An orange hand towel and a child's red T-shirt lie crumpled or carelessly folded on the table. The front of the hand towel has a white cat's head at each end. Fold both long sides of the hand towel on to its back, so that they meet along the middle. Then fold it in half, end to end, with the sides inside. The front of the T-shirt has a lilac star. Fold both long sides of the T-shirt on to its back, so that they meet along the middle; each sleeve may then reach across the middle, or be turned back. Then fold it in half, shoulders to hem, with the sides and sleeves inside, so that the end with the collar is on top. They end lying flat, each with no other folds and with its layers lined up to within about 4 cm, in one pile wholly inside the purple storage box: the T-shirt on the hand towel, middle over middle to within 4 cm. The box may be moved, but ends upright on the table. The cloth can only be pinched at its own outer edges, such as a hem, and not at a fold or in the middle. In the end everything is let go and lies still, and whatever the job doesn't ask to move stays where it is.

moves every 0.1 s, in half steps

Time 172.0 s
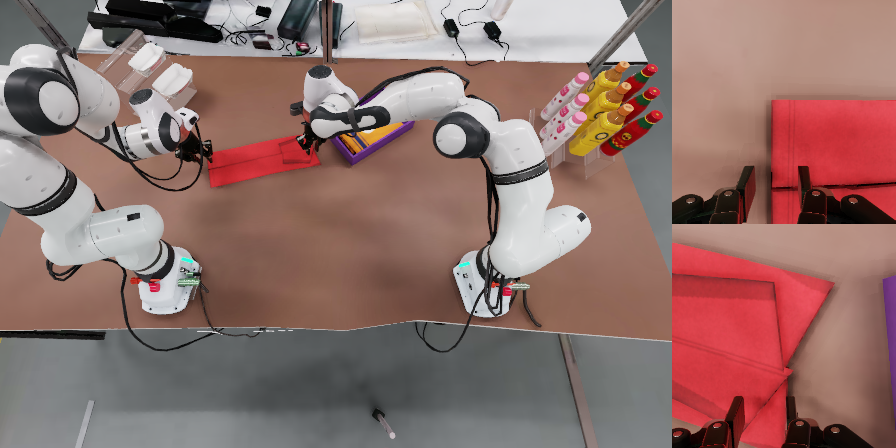C568 R479763430487599493587515546035e581654375 L377762417513599504596487525032e361604347

R533498483 L504504511
R530500488 L503512508
R527504491 L502520505
R524512492 L502526505
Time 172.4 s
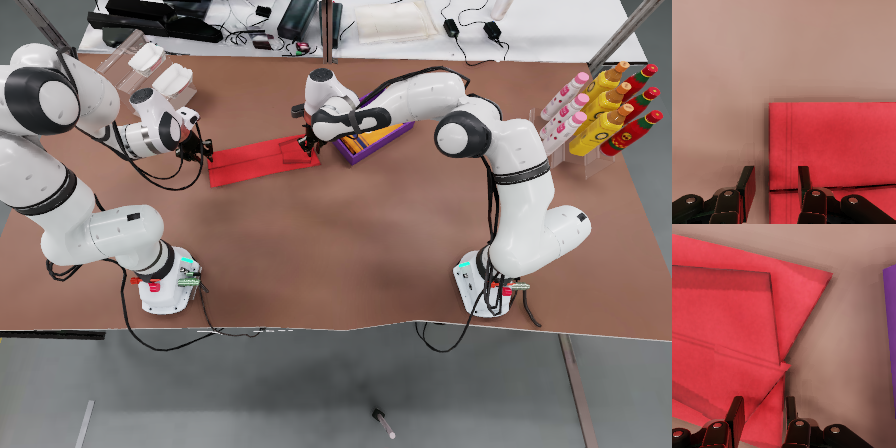C568 R480764429487599493587514546035e581653375 L377762418513599504596487525032e361604348

R524518492 L500530504
R521522493 L498532508
R519524494 L497534510
R514518494 L497526510
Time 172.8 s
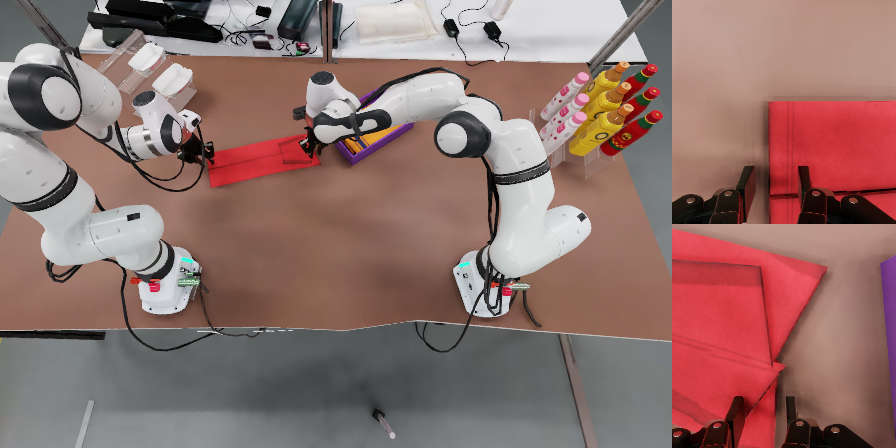C568 R481766429488599493588514546035e581653375 L377766417513599503596486525032e360606351

R512514494 L497520510
R512514494502500496467 L499512511502498501469
R512514494502500496467 L497508510502498501469
R514514494502500496468 L498506508502498501469
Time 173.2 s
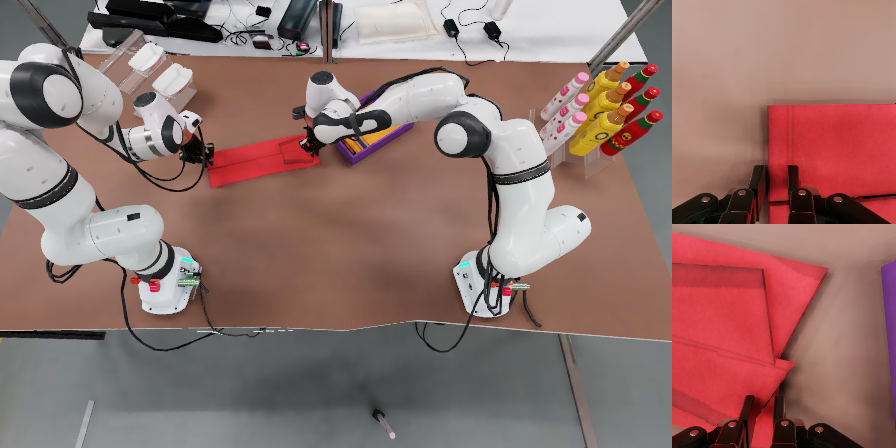C568 R481766429488599494588514546018e581653375 L378767417514599503596486525017e360607353

R517518493500500496483 L498508508502498501484
R514518489499498497489 L499508506502498501488
R514518489499498497489 L500506504502498501488
R514518489497498496489 L502506501500500500488
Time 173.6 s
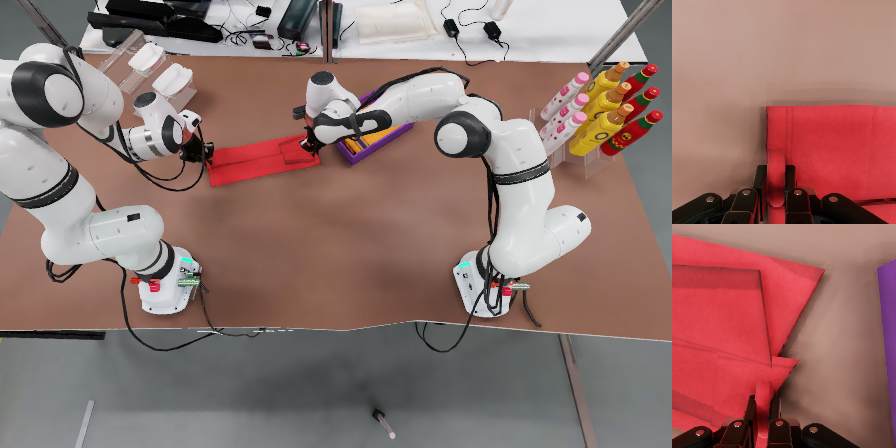C568 R481766430488599495588513546012e581653375 L377767419513599504596486526012e360607353

R514516489 L502506496
R514516489 L502506496
R514516489 L500506496
R514516489 L500506496
R508494488500502487490 L506482496496502513490
R502472487502504477490 L511460496491502527490
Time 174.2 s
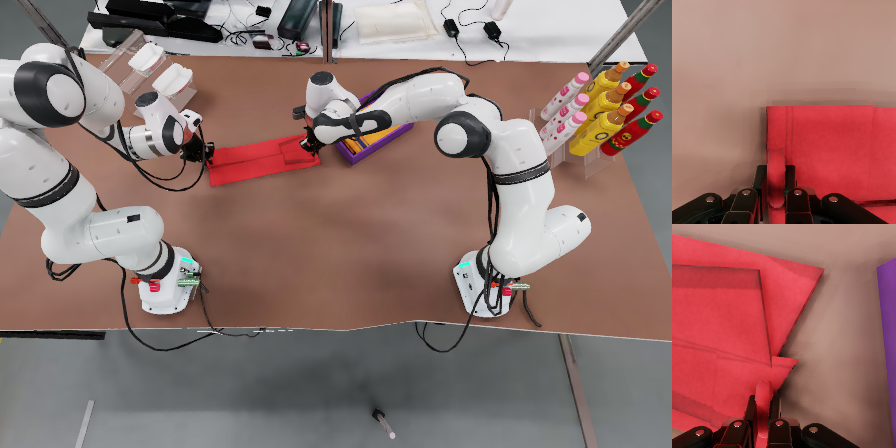C568 R482766429490599495588512546012e580653374 L377767419510599503596490525012e361607353

R494448486504506469490 L520436496488504539490
R482428491506506465490 L524414496488504543490
R477436502507504477490 L517418502494504530490
R480456510504502487490 L504432502498500517490
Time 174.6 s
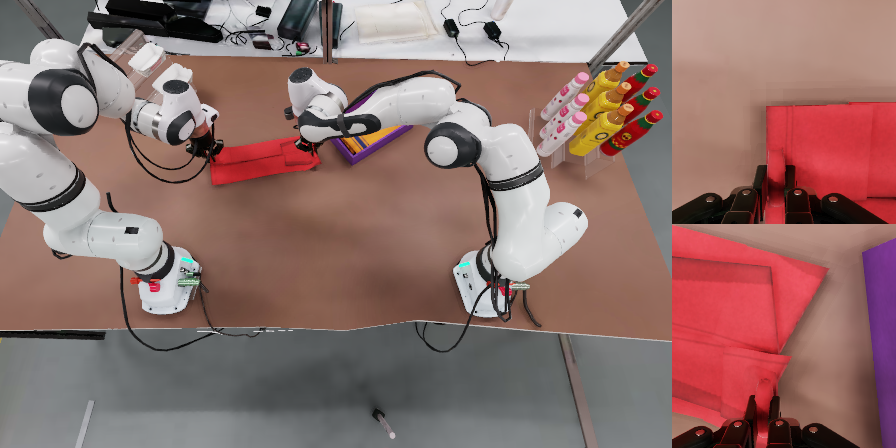C568 R480758426505600497590497544012e574654369 L382761420492600497597509523012e368605350

R489482514 L490452497501500507490
R498498517 L481468493
R499500515 L485474490
R498496513 L490474488
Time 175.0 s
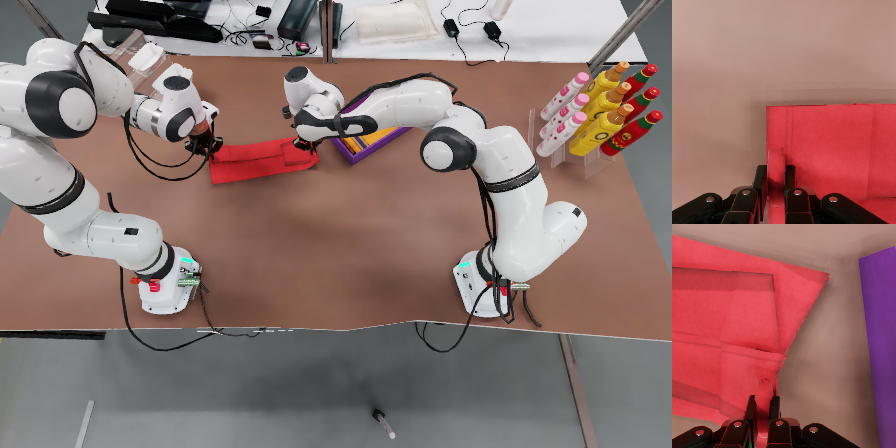C568 R480758427507600498590495543012e572656369 L381759420490599497597510523012e368604348

R497490507 L494474490
R495488502 L495478491
R495492497 L497484492
R495496493 L499494493
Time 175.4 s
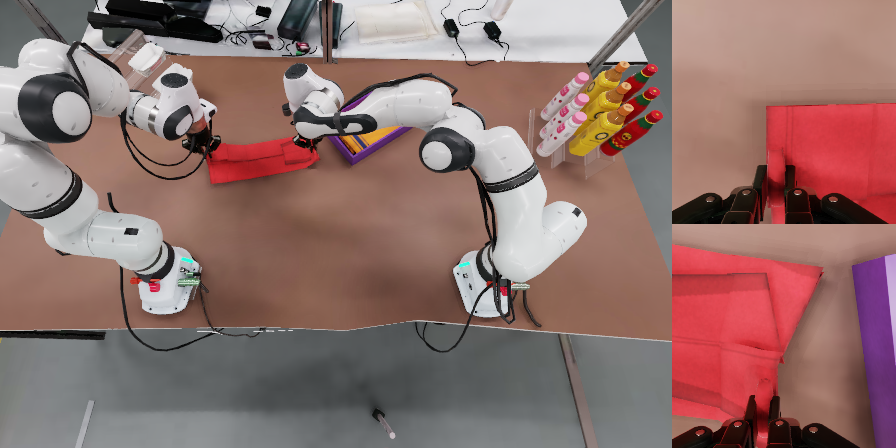C568 R480756429507600498591495542012e572657369 L380756420489599498597511523012e368603345

R496500494 L501500494
R500502496 L501504498
L504506502
L503504504
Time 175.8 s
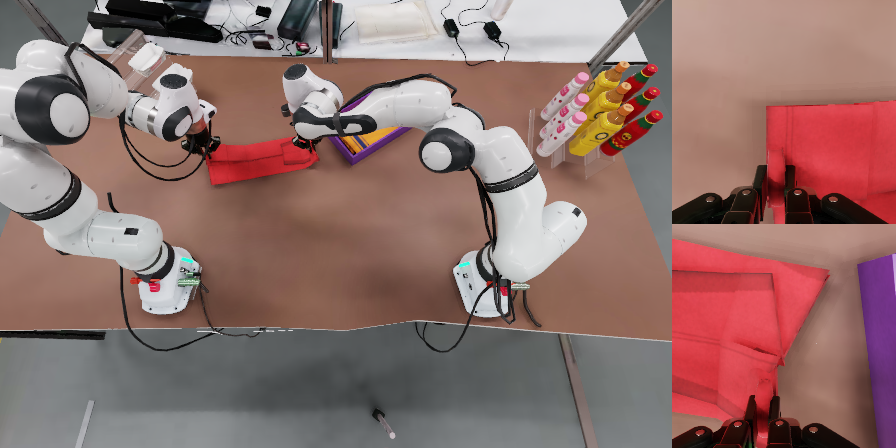C568 R479757428507600498590495543012e572657369 L380756418489599498597511523012e368603344

L502504505
L502504505
L502504505
L502504505
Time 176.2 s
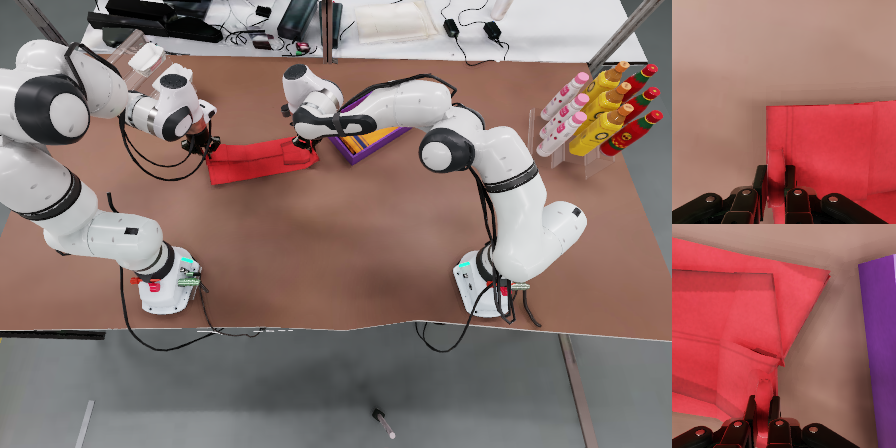C568 R479757428507600497590495543012e572657369 L380756418489599498597511523012e368603344

L502504505
L502504505
L502504505
L502504505
L502504505
L502504505
L502504505
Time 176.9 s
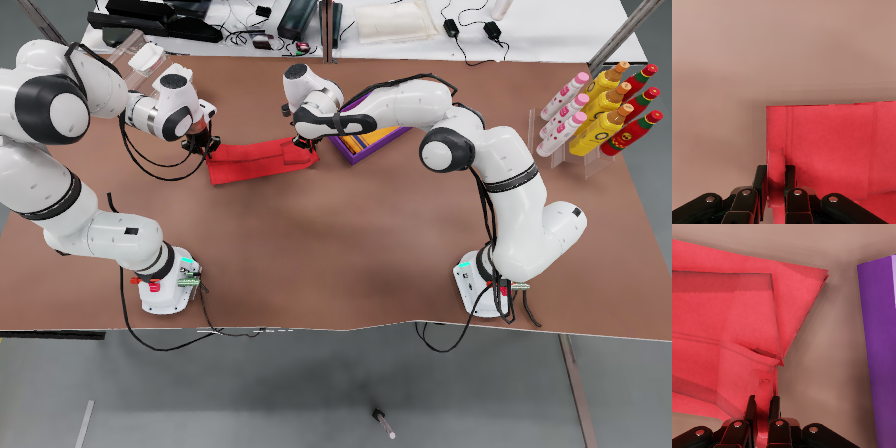C568 R480757428507600497590495543012e572657369 L380756419489599498597511523012e368603344

L501504503
L501504503
hold
hold
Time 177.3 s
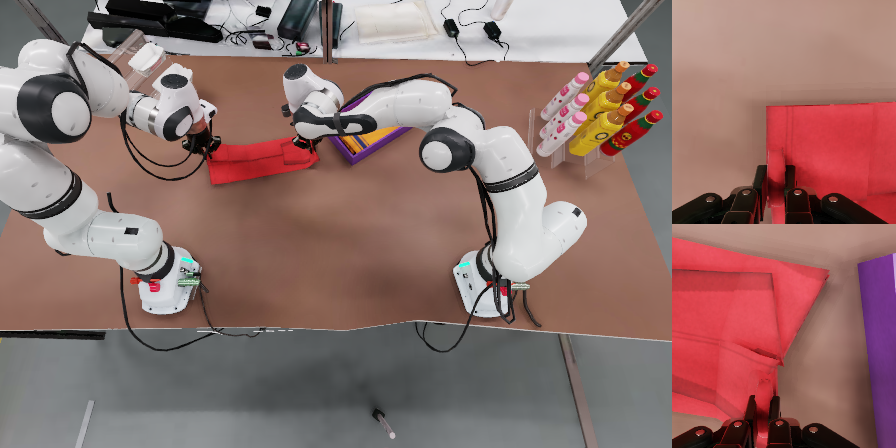C568 R480757428507600497590495543012e572657369 L380756419489599498597511523012e368603345

hold
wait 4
R495450502498504508490 L516458503502500496490
R492400503493506514490 L534420508501498494490
R494356504490506520490 L551382509503496490490
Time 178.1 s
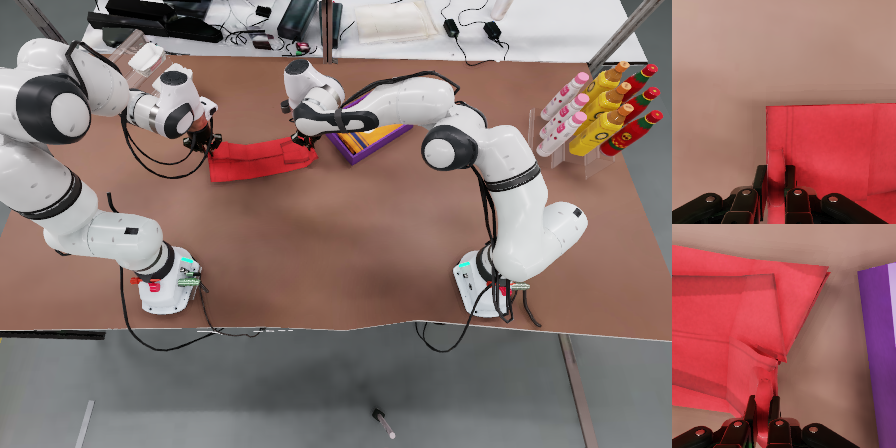C568 R478754429504600497590498543012e573656369 L382755421491600498597510523012e368603344

R498328499485508522490 L559354506503496490490
R526328501485504517490 L573348504503494490490
R548338507486502511490 L584354501502494492490
R572356517488498506490 L599372501502492492490
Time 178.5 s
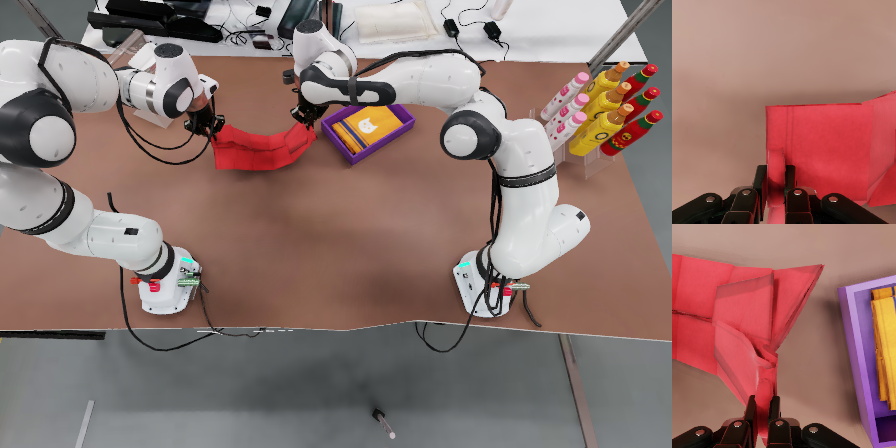C568 R480726434493600494591509541012e581644369 L393733425495600500597504525012e369599332

R584370523490496502490 L607388505499490493490
R581392521492496503490 L602410505499486493490
R574408518493496501490 L593426505498486495490
R565420514493496501490 L584438505498486495490
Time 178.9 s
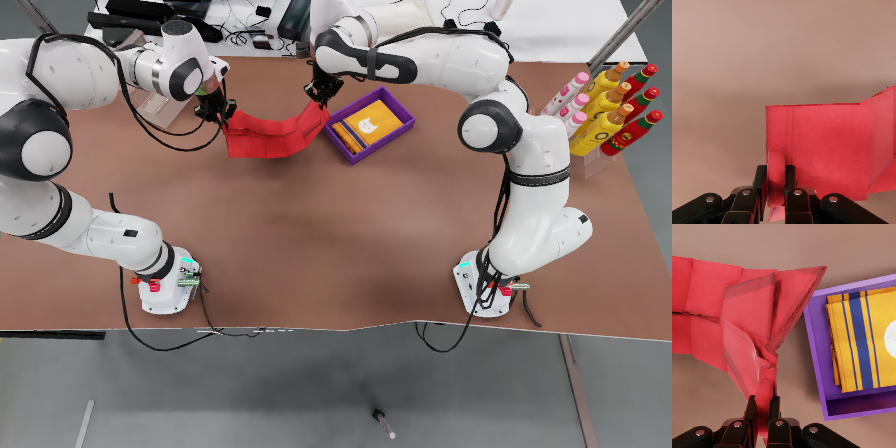C568 R491711440492599493590510542012e587637369 L405722428498600502596502527012e370598327

R546442502493496501490 L563454499497488496490
R547454505493496501490 L570468503495486496490
R555460511494494499490 L583482507495484496490
R566462519496494498490 L599490512496484494490
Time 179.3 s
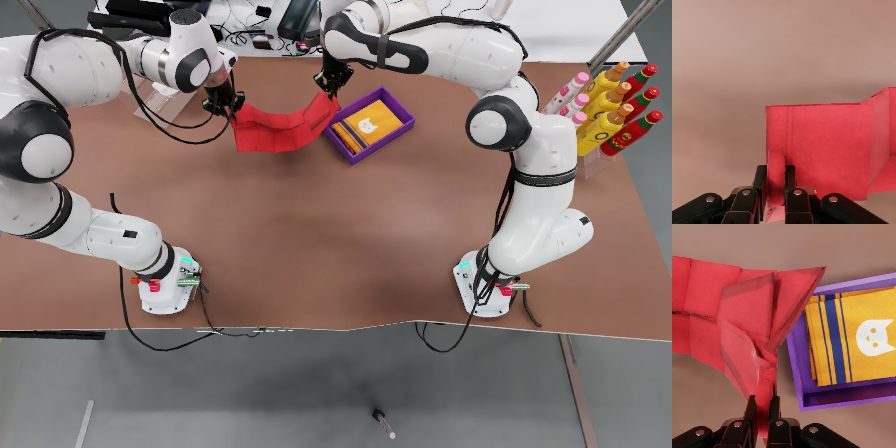C568 R500703444494600494589508545012e591634369 L415715430499600503595500531012e371599328

R557466514496494498490 L589496510495486496490
R561468516496494498490 L591502513495486496490
R564470515497494496490 L592504516495486496490
R572472521500494496490 L599504521495486496490
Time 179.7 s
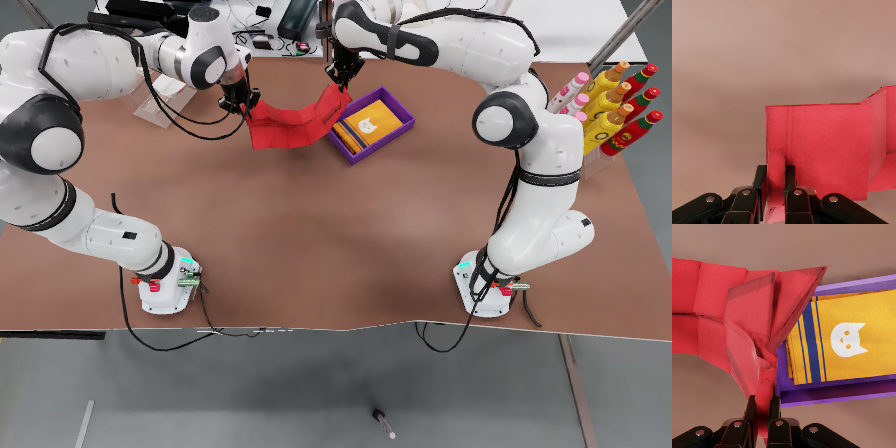C568 R509700449495600494587507548012e595632369 L428715433502600503594497534012e373600334

R561476516500494496490 L583504518497488496490
R566474519501494494490 L586504520496488498490
R572474521501494494490 L587504522498486499490
R579472529503492493490 L595504524500486500490
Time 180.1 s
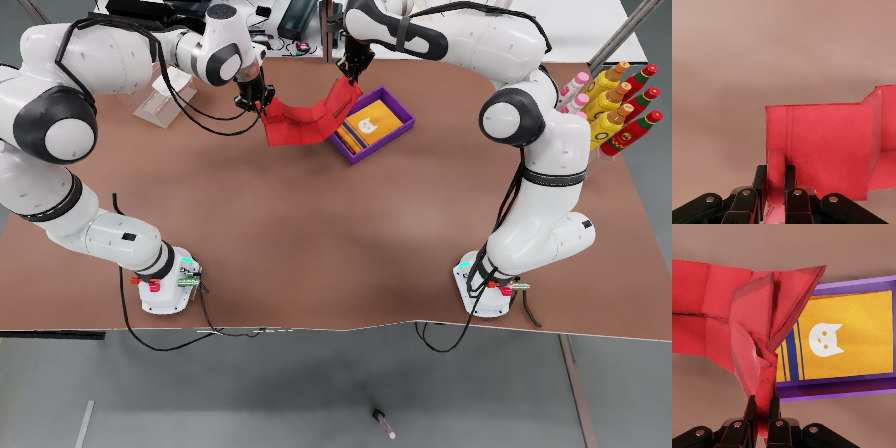C568 R517697454496600495586506551012e598630369 L440716436505600503592495538012e376603340

R568476524503494493490 L580504519500488500490
R572474526504494491490 L583504520500488500490
R575474528504494491490 L584504523500488500490
R581472530504492491490 L593504527500486500490
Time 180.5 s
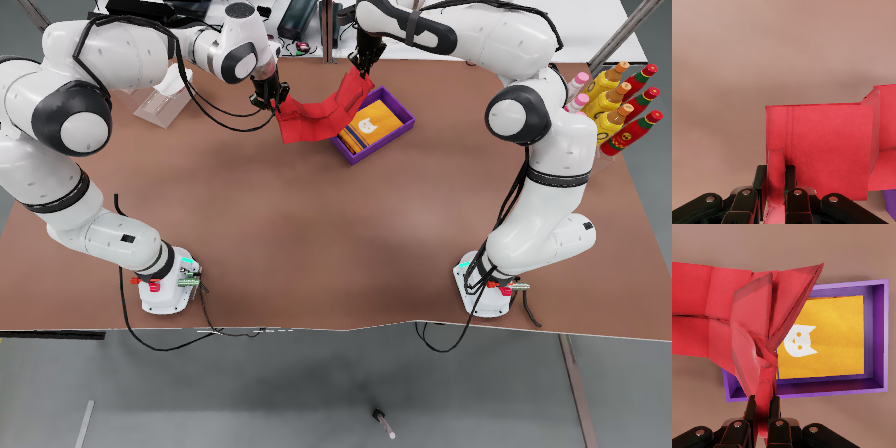C568 R526695459499600497584503554012e601628369 L452716439506600504591492542012e380606347

R570474525504494491490 L581504521499488502490
R572474526504494491490 L585506521499488502490
R574474527504494491490 L587506522499488502490
R581472530504492491490 L595504524500486500490
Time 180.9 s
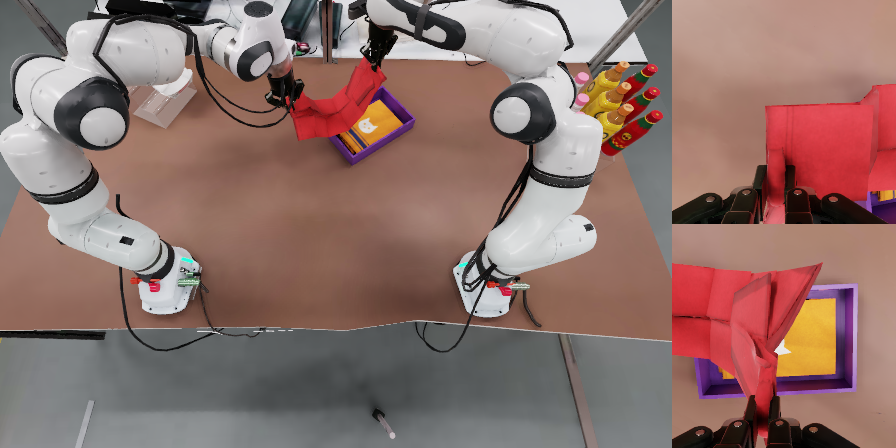C568 R536692465501600500582499557012e604627369 L463717442508600505589491545012e384610353

R570474525503494493490 L579502520499488502490
R572472526503494493490 L583504520499488502490
R574472527504494491490 L586504524499488502490
R580470532504494491490 L596504527501486503490
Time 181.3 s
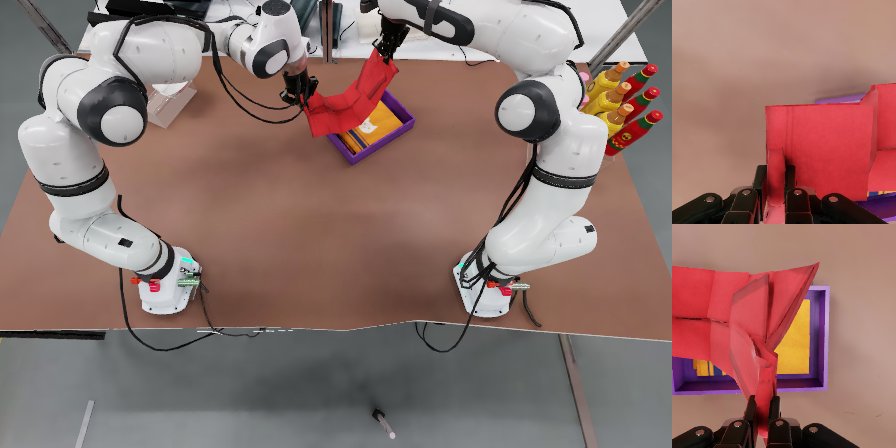C568 R545690470504600502580496560012e607626369 L475718445509599506587489548012e389615358

R566474523503494493490 L581504521501488503490
R567472526503494493490e505488489 L584506523501488503490
R570470530504494491490 L585506526501488503490
R576468532506494492490 L592504529502486501490
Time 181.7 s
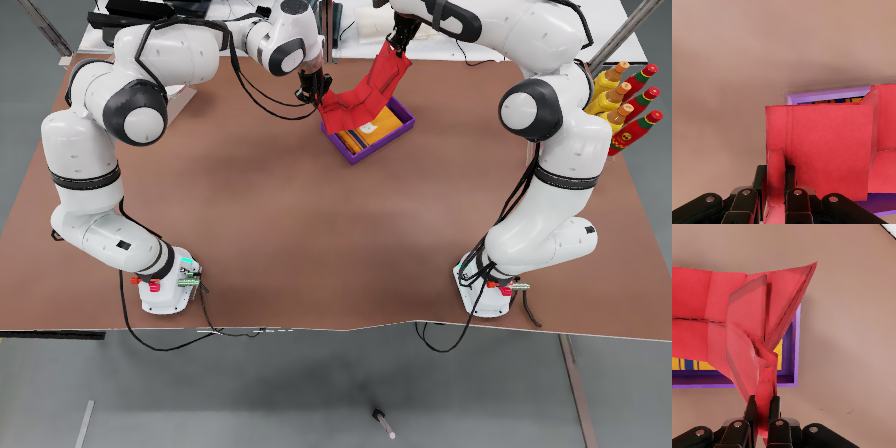C568 R556688475507600505578491562012e609625369 L487718449511599506585487552012e396622363

R557468525504496495490 L580504523503488504490
R554474526504496495490 L583514525504488500490
R557480530 L585524526505490498490
R563486535503498495490 L592530529506488496490
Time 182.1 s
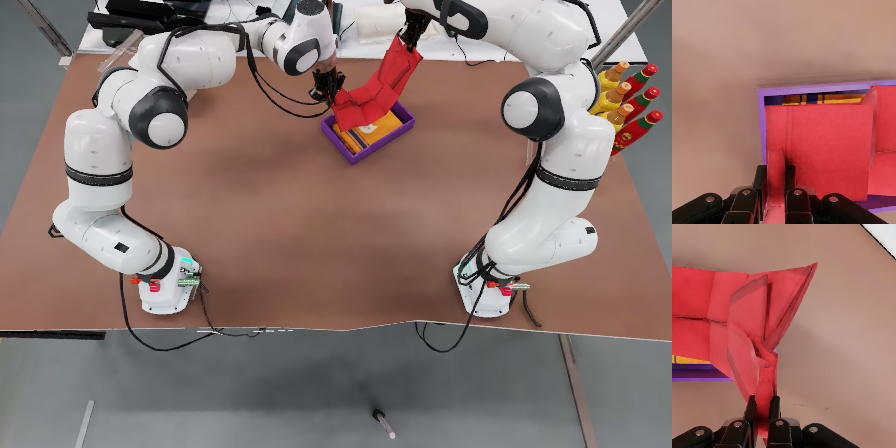C568 R563686478509599506576489564012e610624369 L497720452512599508583485554012e401629366

R552486530 L577526524506490496490
R544498528500500496490 L575538525510492494490
R537508525497502496490 L572550526513492491490
R537520525495504496490 L574560527515492487490
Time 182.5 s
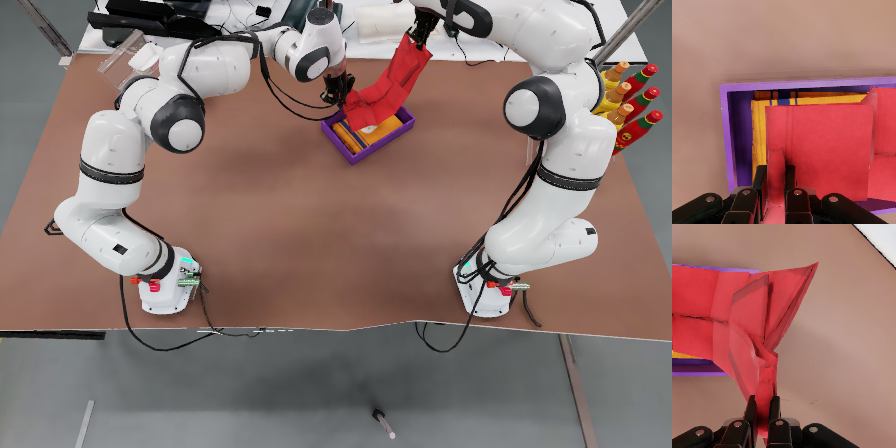C568 R572687481511599506576487564012e612625370 L506726456517598511581480555012e407637369

R529520523495504497490 L562552519513494491490
R513538515493504497490 L547562509509494495490
R498550508490506497490 L532570502507494499490
R488562501491506496490 L525576499506494501490
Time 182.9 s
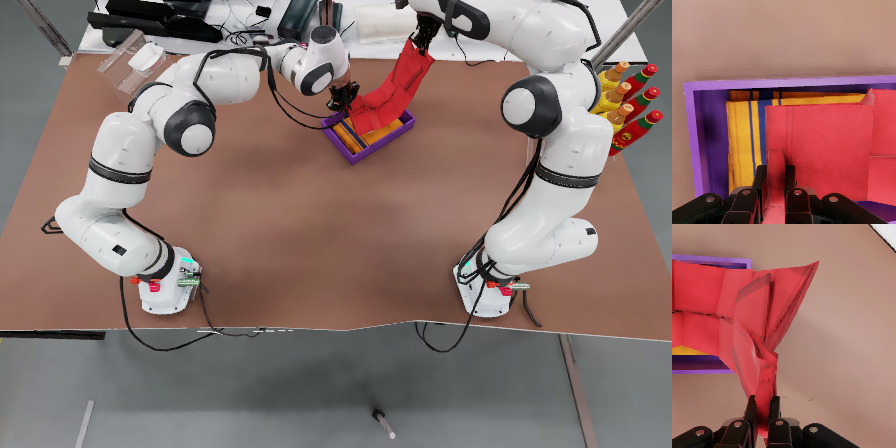C568 R575693482513599503577488563012e613627372 L512736458521597515579474555012e410644371

R486552502493506497490 L521564497505496503490
R479548498494506495490 L516558494503496504490
R477540498495508496490 L511548492502496505490
R475534497497508496490 L508540493501496507490
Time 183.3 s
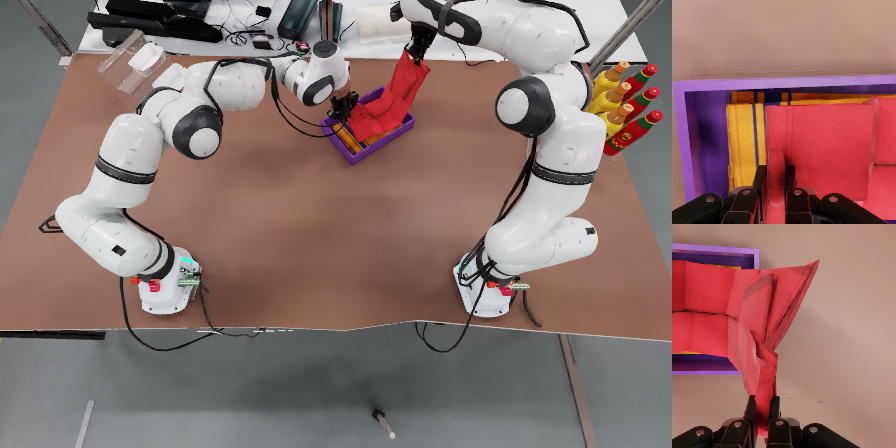C568 R573702480514599498577490564012e612630374 L512748457521597514579475556012e411649373

R479530497497508496490 L510532494501496507490
R483526498500508496490 L510528494502496505490
R487522500500508496490 L510522494502496505490
R488518501500508496490 L510520494502496505490
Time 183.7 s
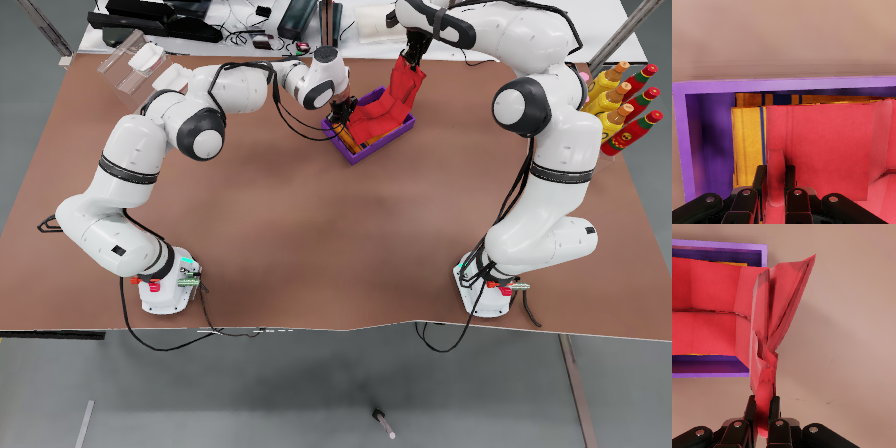C568 R571707479515599496577491563012e610632375 L511752457519597513579477556012e412651373

R488516503500508496490 L512516494504496506490
R488516503502506496490 L512516494504496506490
R488516503502506496490 L512516493504496506490
R489514504502506496490 L512512493502496505490
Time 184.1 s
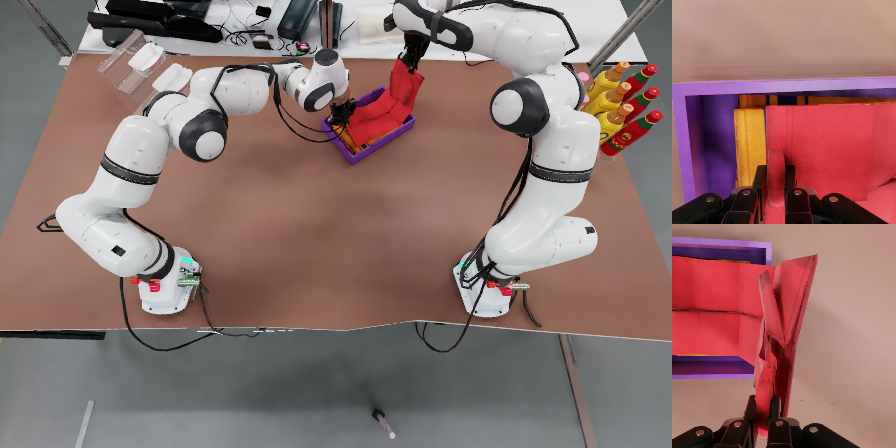C568 R570709478515599495577491563012e610632376 L511755457518597513580478556012e413653373

R493510505502506496490 L512508494503496504490
R494506508502508496490 L511502496503496504490
R496502509504508497490 L512500497503496504490
R496500509504506497490 L513498495503496504490
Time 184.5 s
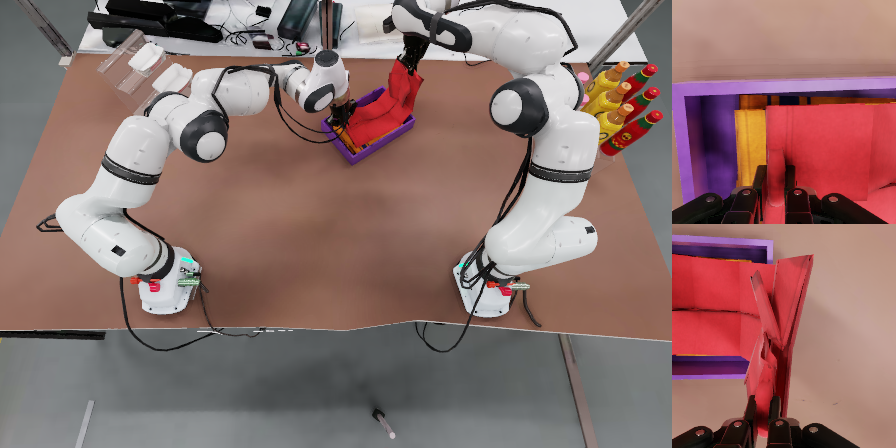C568 R570710478516599494577491563012e610633376 L511756457518598513580478556012e413653374

R496500509504506497490 L513498495503496504490
R496500509504506497490 L512500494
R494500508503506499490 L507500495
R494498508
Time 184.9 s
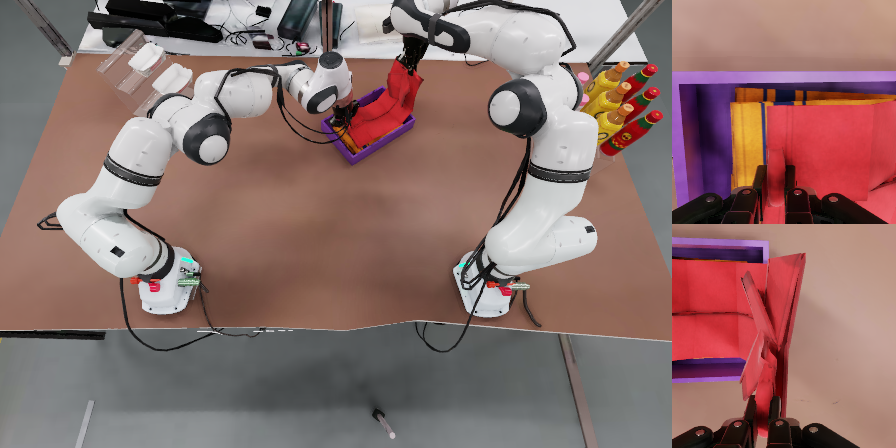C568 R570710478517598495578490561012e609633376 L513756456517598514579478557012e414654373

R495496506
R497496505 L496500503
R498500504 L496500503
hold
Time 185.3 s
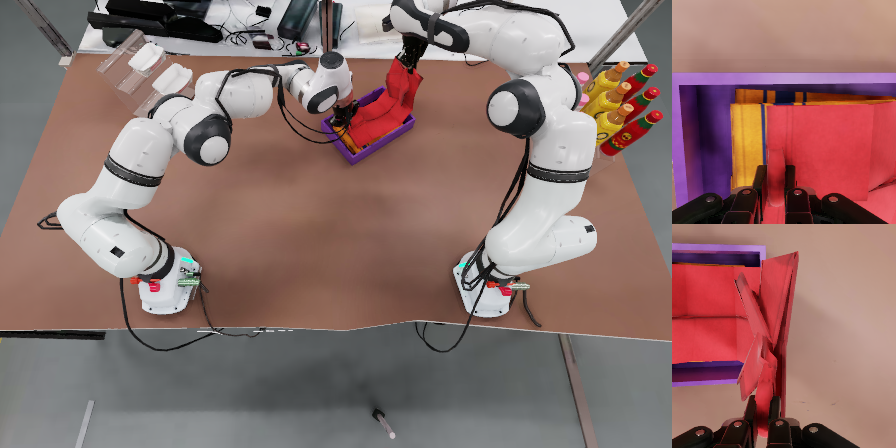C568 R569710479517598496579489560012e609633376 L512756456516598515579478557012e415654372

R498502499
R497502496
R498500495
R498498495
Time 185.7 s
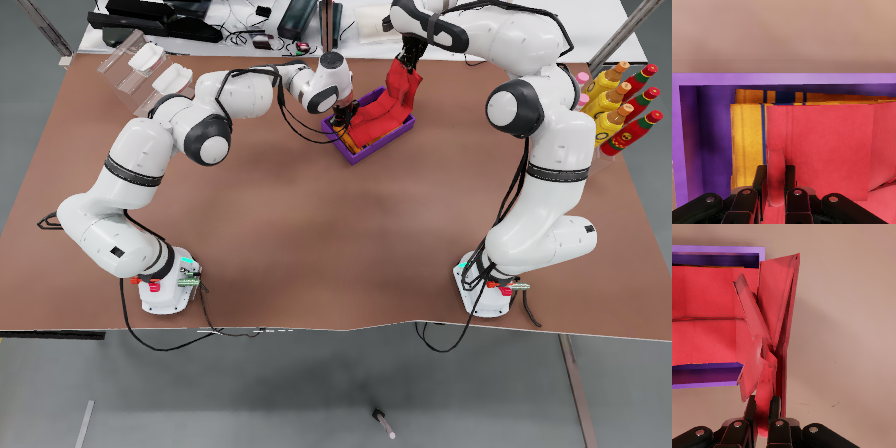C568 R569710480517599496579489560012e608634376 L512756456516598515579479557012e415654372

R498498495
R498498495
R496498494
R495498496
R497498496
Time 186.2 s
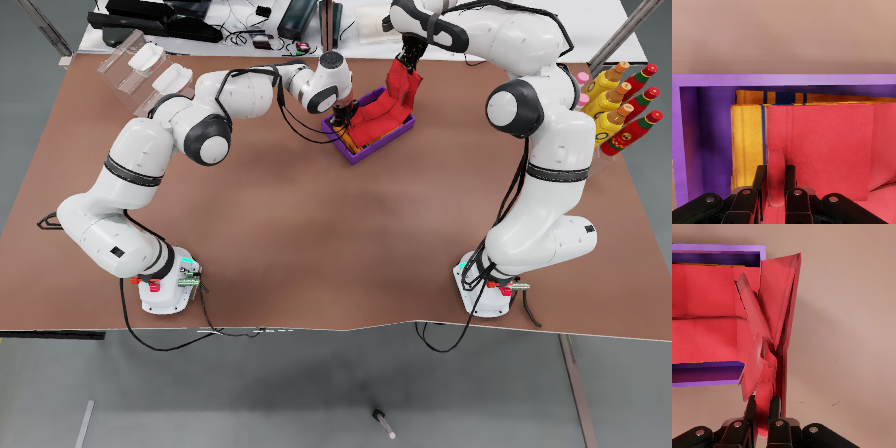C568 R569710479517598495579489560012e608634376 L512756456516598515579479558012e415654372

hold
hold
hold
hold
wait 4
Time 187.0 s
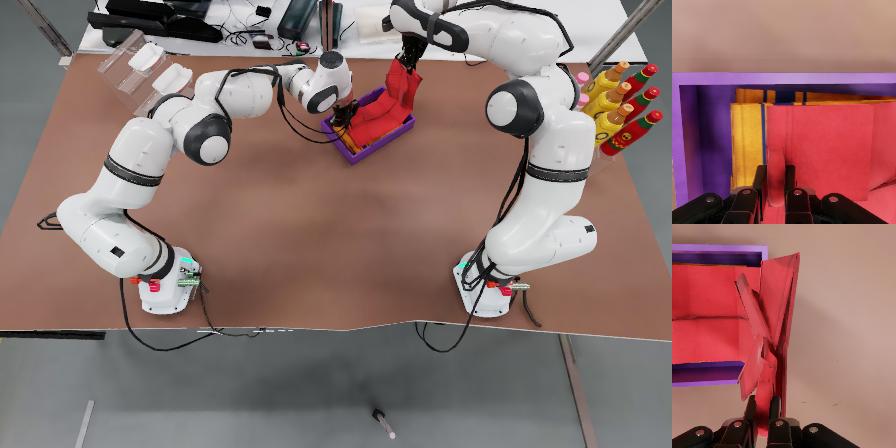C568 R569710479516599495579490560012e608634376 L512756456516598514579478558012e414654373

L498500499500502500517
L498500499500502500517
L498500499500502500517
L498500499502502501508
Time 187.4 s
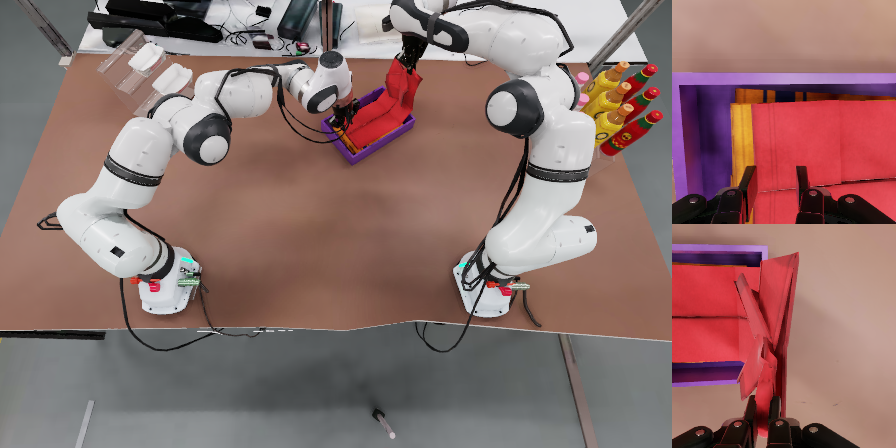C568 R569710479516599495579490560012e608634376 L512756456516598514579478558029e414654373

hold
hold
hold
hold
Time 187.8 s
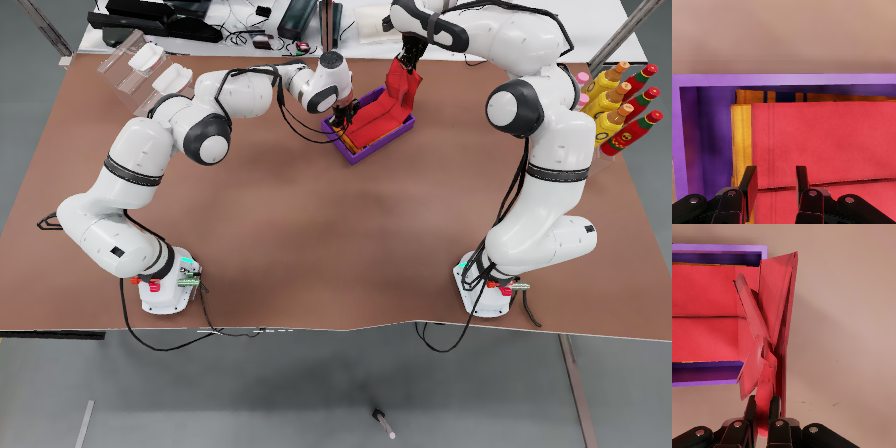C568 R569710479516599495579490560012e608634376 L512756456516598514579479557028e414654373

hold
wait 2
L495468496497500501500
L487440489496500505500
L481412484492500507500
